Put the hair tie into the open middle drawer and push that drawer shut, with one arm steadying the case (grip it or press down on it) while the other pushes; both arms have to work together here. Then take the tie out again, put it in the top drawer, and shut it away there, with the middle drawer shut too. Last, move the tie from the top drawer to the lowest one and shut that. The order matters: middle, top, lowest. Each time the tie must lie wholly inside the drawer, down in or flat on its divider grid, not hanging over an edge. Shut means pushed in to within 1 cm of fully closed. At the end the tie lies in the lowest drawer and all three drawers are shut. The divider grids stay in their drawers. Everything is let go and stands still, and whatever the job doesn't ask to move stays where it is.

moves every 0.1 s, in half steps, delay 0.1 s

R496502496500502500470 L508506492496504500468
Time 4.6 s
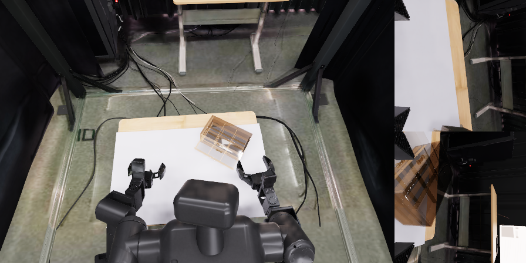C563 R558759353480524595598501520082e580737206 L444762347506558581600502491083e428751227

R492504492500502500470 L517510483490508501468
R485508481500504500473e533480490 L532516472484514503472
R481512477500506500483e543474488 L542516466480518503484e447496553
R468524468496504500495 L546520461476520505500e403472557
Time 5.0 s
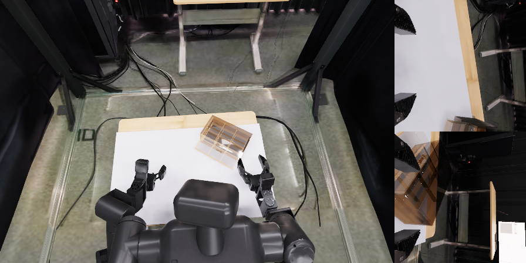C563 R557759351483523596599500517055e582735205 L450766342511565575599501484053e427752231

R466528466496506500500 L547528451470524506500e388460564
R477518477e530484498 L536522460476520505500e407462545
R475522477498504502500e540488506 L538526456474522507500e403448547
R467526474500506498500 L547530453473522509500
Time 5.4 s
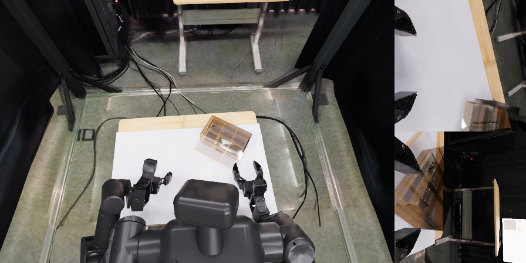C563 R552763346488525596599500513053e586732203 L457769335517576563596502472051e411746240

R471526478 L534522468484514505500
R473528480498504502500e516502509 L534520470484516505500e445452545
R471532478500508500500e515506513 L542524460477520509500e438440571
R471526484 L526520469485514509500
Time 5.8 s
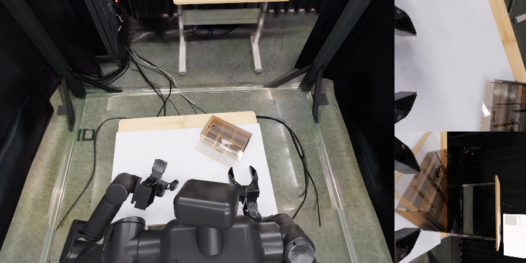C563 R546769341493525597600499507053e588731204 L466774326520586546591501459051e398737252

R473528486498502502500 L532520470486516507500
R471532486500504500500 L542526460479520511500e492476578
R475528487e509512517 L532518474486514507500e484470563
R479526489498502502500e517512521 L523516475487512509500
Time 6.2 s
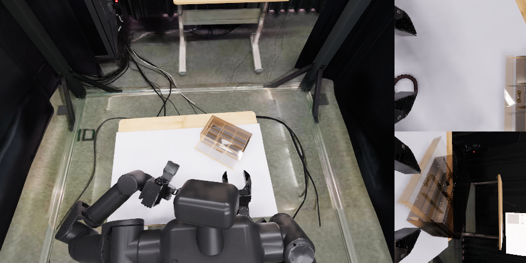C563 R542774338495526597600500505053e586733205 L472778320520591536587500450051e395732263

R476524493500502500500 L528518471485514509500
R475528489498504500500 L536518470484516507500e515492559
R486516493 L519510483492508506500e500480542
R488512495e515510517 L511508489496506506500
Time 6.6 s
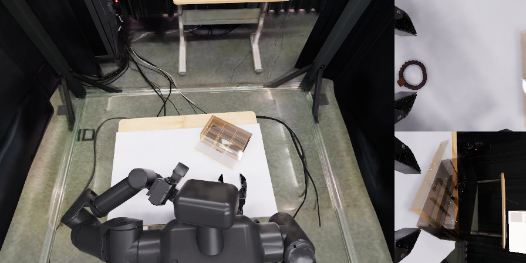C563 R538779336497526596600500503053e587735207 L477781315518595525582500443051e397730273

R488512497e519512521 L515508485494508506500
R484514495 L517508483492508506500e508486536
R488510495500502500500 L513508487494506504500e500478536
R492508496 L506506492496506504500
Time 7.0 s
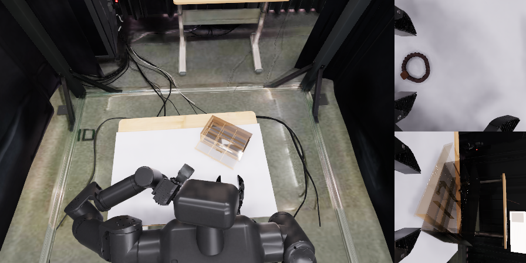C563 R536782336498527596600500502053e588737209 L480783311515597520579500439051e398729279

R492508498e509508515 L506506492496504504500
R494508498e515508517 L510506493496504504500
R492506498 L511506491496504504500e500478532
R492506498 L508504492e496468532
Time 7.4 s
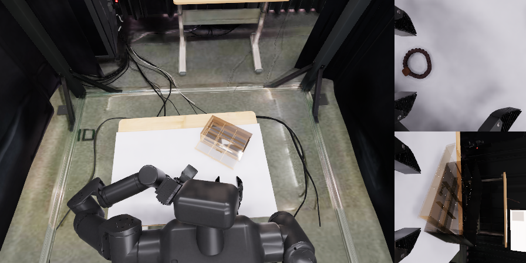C563 R534783335499526596600500501053e589738211 L483784309514598515578499437051e399727284

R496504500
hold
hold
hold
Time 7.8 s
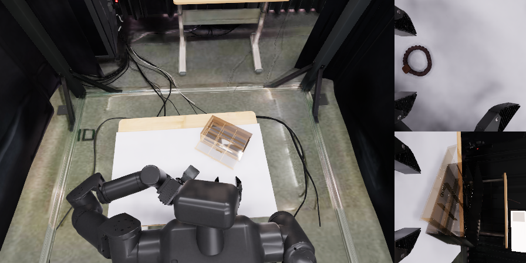C563 R534784335499527596600500502053e588738211 L483784309513598516577500436051e399724287

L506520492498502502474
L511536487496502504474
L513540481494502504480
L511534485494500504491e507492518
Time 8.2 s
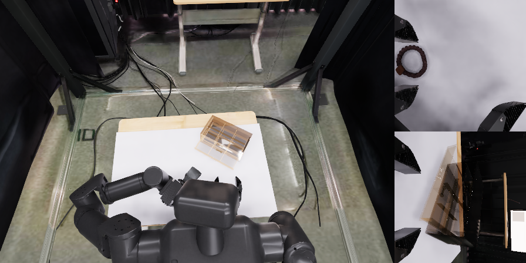C563 R534784335499527596600500502053e588738211 L484789308511598514577500436030e400725287

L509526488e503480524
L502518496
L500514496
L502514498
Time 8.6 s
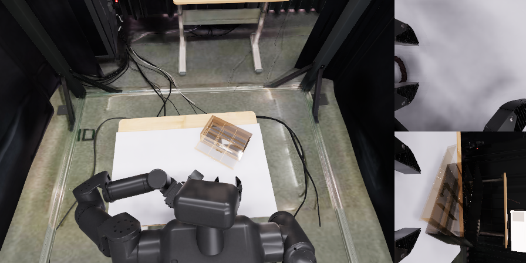C563 R534784335499526596600500502053e588738211 L486794306510599512577500436025e401724290

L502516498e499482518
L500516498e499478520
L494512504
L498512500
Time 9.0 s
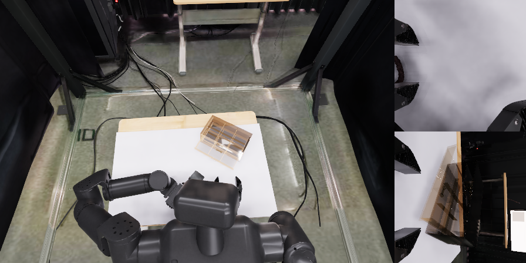C563 R534784335499526596600500502053e588738211 L486796305510599512577500436025e401722292

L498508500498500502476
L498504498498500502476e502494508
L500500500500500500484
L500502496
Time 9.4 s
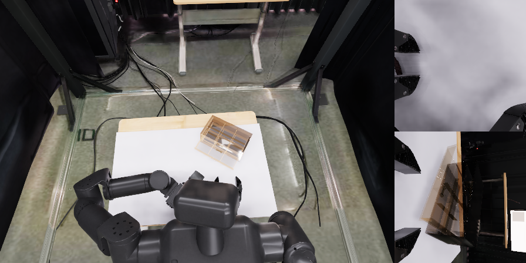C563 R534784335499526596600500502053e588738211 L486797306510599512577500436001e401721292

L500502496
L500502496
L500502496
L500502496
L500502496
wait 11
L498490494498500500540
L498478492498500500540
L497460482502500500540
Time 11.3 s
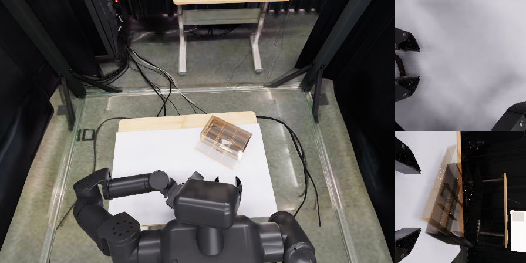C563 R534784335499526596600500502053e588738211 L486796304510599510577499436016e401721292

L498448472504500500525
L500462468502500498513e486472507
L499482476502500498506e489472509
L493492482
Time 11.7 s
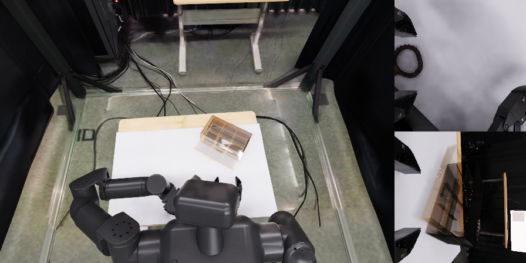C563 R534784335499526596600500502053e588738211 L486789298510599510577499436049e399718292

L497494484
L499496488
L499496490e497482512
L498496492e497476514
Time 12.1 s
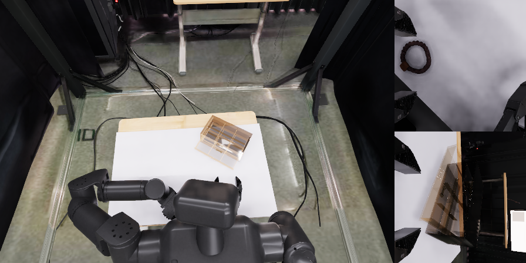C563 R534784335499526596600500502053e588738211 L485789293510599510577499436050e398716292

L496494496
L498496494
L498496498
Le499486510
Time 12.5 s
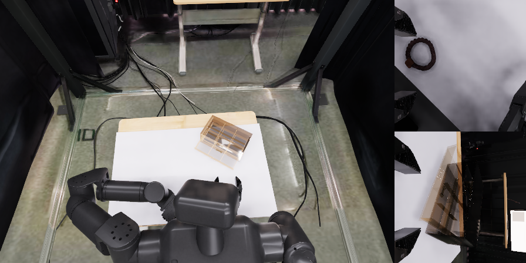C563 R534784335499526596600500502053e588738211 L484788291510599511576499436050e397714293

L500496504e501486512
L500496508
L502496506
L502496506
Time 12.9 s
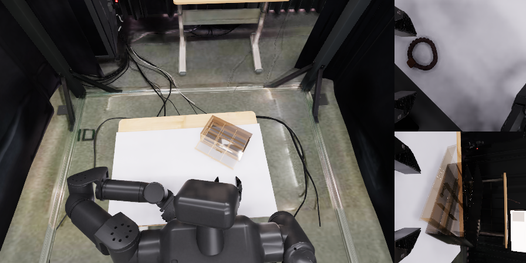C563 R534784335499526596600500502053e588738211 L484788291510599511577499436050e397713294

L502498504
L502498504
hold
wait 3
L506514498500500500475
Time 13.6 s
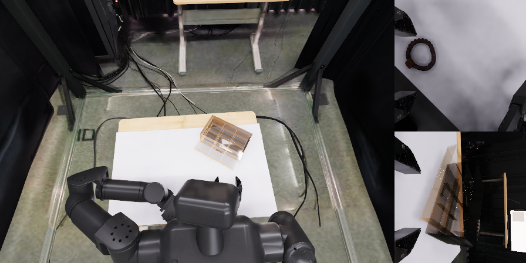C563 R534784335499526596600500502053e588738211 L484788291510599511577500436050e397713294

L510526499500500500475
L508532494498500502480
L506526496498500502492
L504522496e509496513
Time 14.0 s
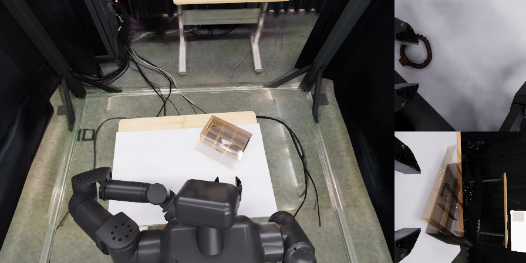C563 R534784335499526596600500502053e588738211 L486792292510599512577500436027e399715295

L502514498e505488514
L498512500
L498514500
L498516500
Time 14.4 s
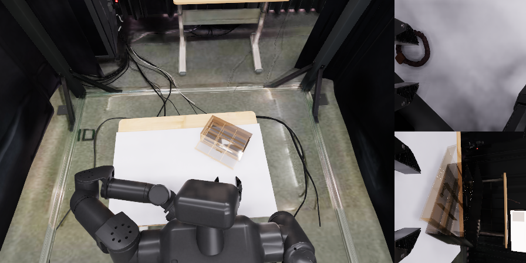C563 R534784335499526596600500502053e588738211 L487795291510599512577500436026e400714297

L498518498
L498514498e502492508
L498508496500500500475e502488508
L496502502500500500475
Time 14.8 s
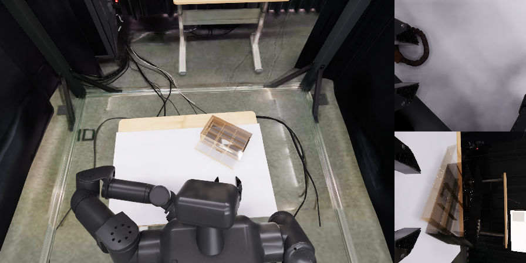C563 R534784335499526596600500502053e588738211 L487797291510599511577500436022e401714297

L498500498500500500483
L496502498500500502495
L498502498500500500495
L500502498498500500495
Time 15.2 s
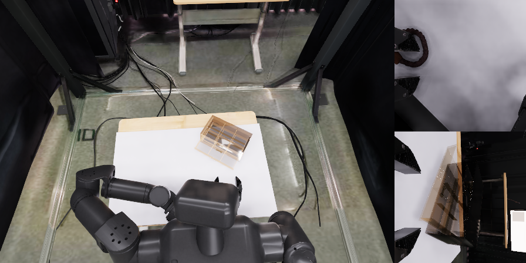C563 R534784335499526596600500502053e588738211 L487797291510599512577500436007e401713298

hold
hold
hold
hold
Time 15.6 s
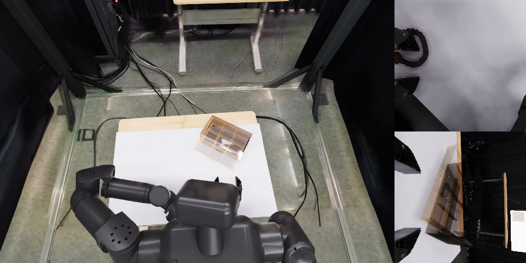C563 R534784335499526596600500502053e588738211 L487797291510599511577500436007e401713298

L504486508
L507472516
L514454537
L518444545504502498495
L519446547506504498495
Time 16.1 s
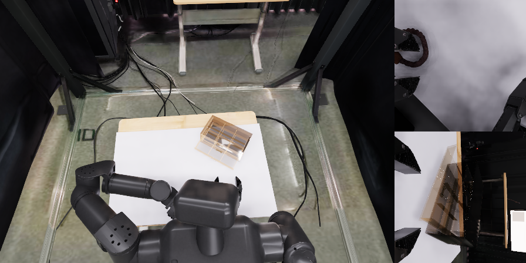C563 R534784335499526596600500502053e589738212 L488791295509599510577499436007e402710301

Re513504513 L519456555506506498495e516450535
Re515504513 L520462565506508496495e516446535
L518464571506508496495
L518470571506510496495
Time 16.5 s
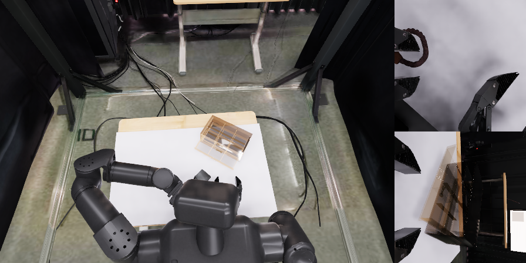C563 R534784335499526596600500502053e590739213 L493782306513598512573499431007e405700308

L520474575508510496495
L520476573506510494495
R498502502500506500500 L522476573506512494495
R494502506502508500500 L520476577508510496495
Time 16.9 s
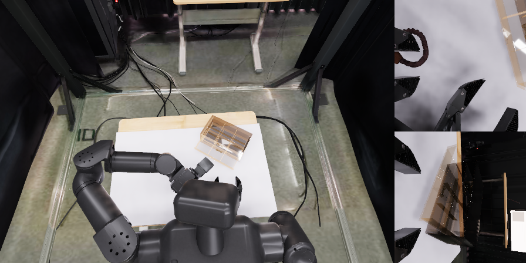C563 R534784335500526596600500500053e589740213 L497778320517598514567499425007e409695312

R488502507502508500500e487518517 L522476573508510494495
R485504513502512500500e477526525 L524480571506510494495
R477504519504516500500 L526482574504508496495
R475504519504518500500 L528482572504508496495e533500518
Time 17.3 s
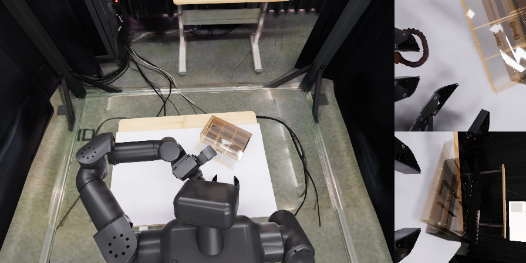C563 R532784337508525597600500492053e584743216 L501775332521597515561499421007e413692315

R473506519502520500500 L534486570506506496495e539506520
R471506520504520500500e459538552 L542492564
R469506520504520500500e468538564 L543496560502504498495
R461500522504518498500 L543498560
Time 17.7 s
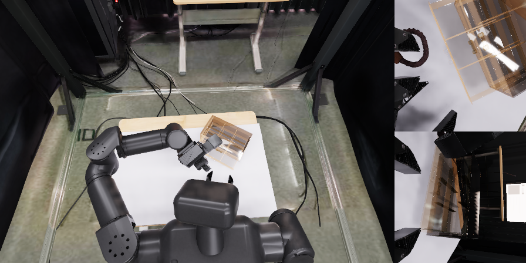C563 R528786340523523595597500476053e573749222 L508773345524596516558499419007e421692319

R459500516502518500500 L541500554
R467502512500516500500e461520550 L538500544
R475502511500512498500e483520555 L530500538
R481496511 L517498523
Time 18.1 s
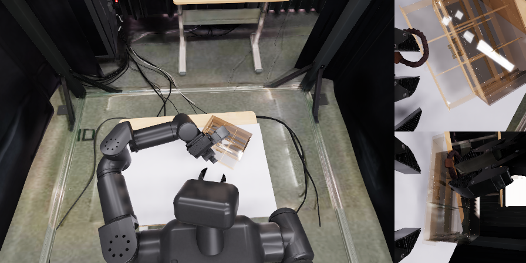C563 R521786343536522591593500463053e563754231 L516774354524596516557500418007e431691323

R480500505502506500500 L505496510
R480502503500510500500e476508535 L500498504
R476500507500510500500e482510543 L500498502
R479496509502506498500
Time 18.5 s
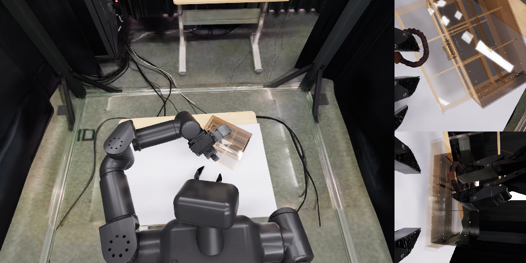C563 R518786344541521589591500458053e560756238 L517774356524596517557500418007e433691324

R482498505500506500500
R486498503
R484496507502504500500
R486500505502506500500
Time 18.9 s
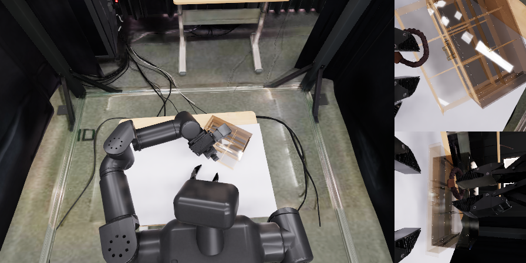C563 R514786345546522586588500453053e558757246 L518774356524596517557500418007e433691324

R486496507
R492496504
hold
hold
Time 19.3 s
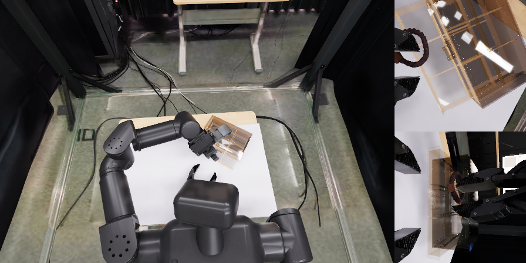C563 R513786346547521586588501452053e557758251 L518773356524596517557500418007e433691324

hold
R517502525
R533504550
R533500548
R526498539e498500500
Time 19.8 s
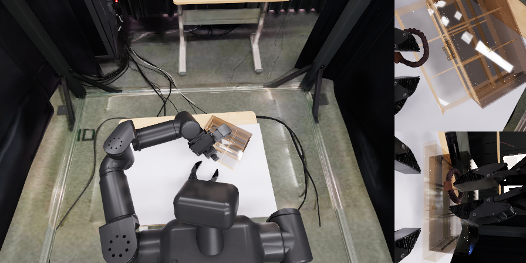C563 R516787351546521586588501453053e559758253 L518773356524596517557500418007e433691324

R522498537e494500500
R519500521498502500460
R508500506500502500460
R502500502500500500460
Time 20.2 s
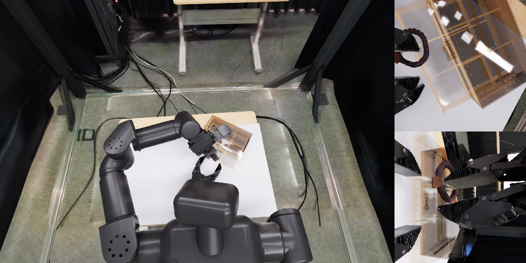C563 R519786357547521586588501452031e559758253 L518773356524596517557500418007e433691324

R502500500500500498469
R502500500500500498469
R502500500500500500469
R495504490
R489506479
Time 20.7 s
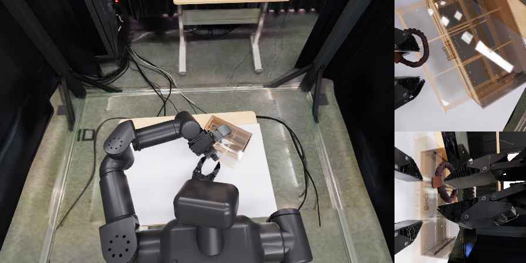C563 R519786357547521586588501452032e559758253 L518773356524596517557500418007e433691324

R482506469
R482506467
R484506469
R489506481
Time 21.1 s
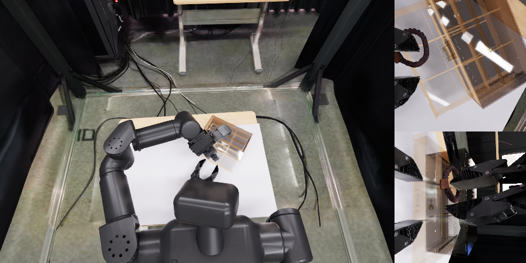C563 R517786352547520586588501452032e558758251 L518773356524596517557500418007e433691324

R491506483
R491504483
R491504483
R491504483
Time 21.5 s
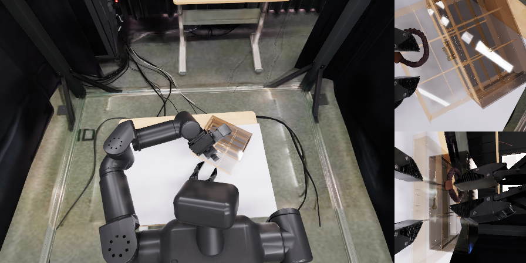C563 R515786349547520586588501452032e557758251 L518773356524596517557500418007e433691324

R491504483
R491504481
R493504488
R496504492
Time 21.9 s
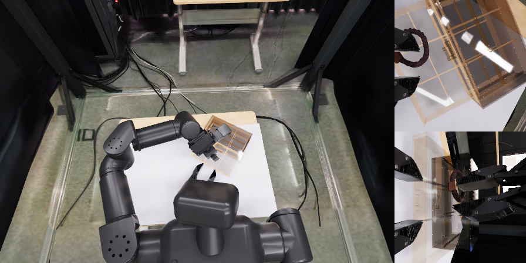C563 R514787346547520586588501452032e557758250 L518773356524596517557500418007e433691324

R498504496
R498504498
R498504498
R498504498
R498504498
R500504498
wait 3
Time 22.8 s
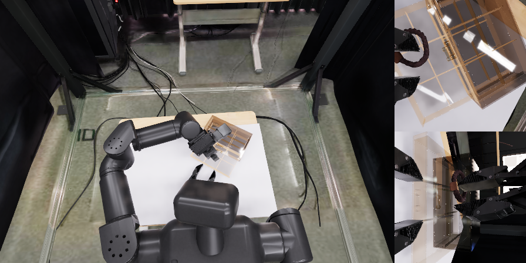C563 R513787346547521586588501452032e557758250 L518773356524596517557500418007e433691324

hold
L502514504
L502528506
L500534506
L498530502
L500522502
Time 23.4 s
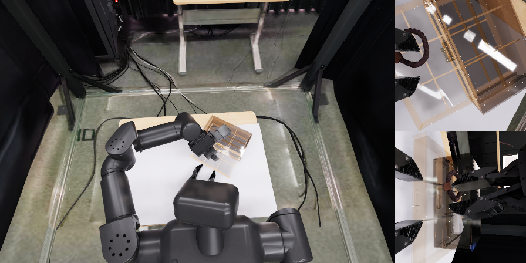C563 R513787346547521586588501452032e557758250 L518778358525595517557500418007e434693323

L500520502
L500518502
L500518502
L500518502
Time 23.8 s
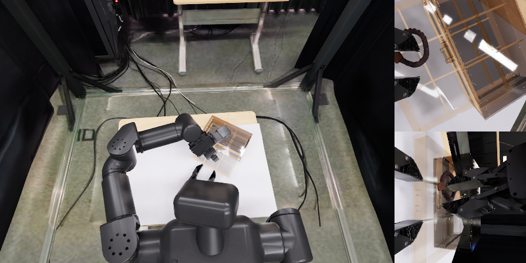C563 R513787346546521586588501452032e557758250 L518781358525595517557500418007e435694323

L498516502
L498512500500498500517
L500506498500498500517
L498504496498500502514
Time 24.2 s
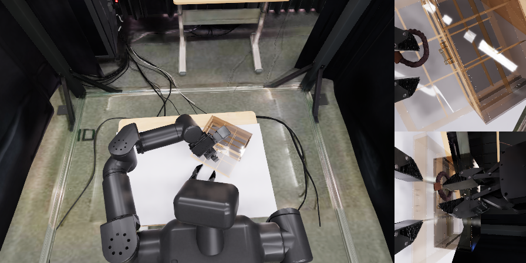C563 R513787346546521586588501452032e557758250 L518783359525595518558500419016e435695323

L498504498498500502506
hold
L498504498
hold
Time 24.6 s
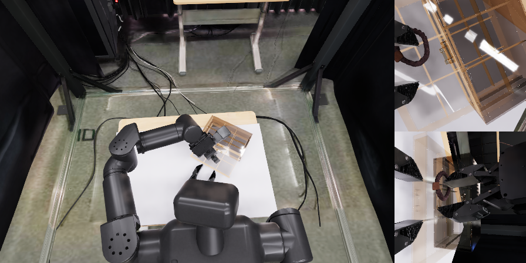C563 R513787346546521586588501452032e557758250 L518783359524596517558500419022e435695323

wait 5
L500480500
L500460500
L503438518504502494500
L502430532509502488500
L500432538511500489500
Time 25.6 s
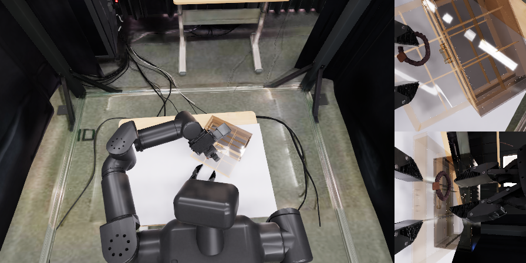C563 R513787346546521586588501452032e557758250 L518774361527595518558499418022e433692323

L501450550513498483500
L502466566515500479500
L496478564515500481500e465524486
L511492559513500483500e484530491
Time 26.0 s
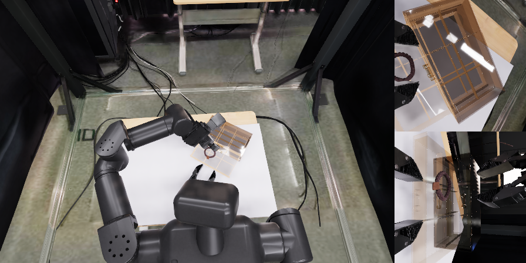C563 R513787346546521586588501452032e557758250 L518767371537589526558500418022e428690322

L525506559511500483500
L519510551509498488500
L512516531504498494500
L511522521
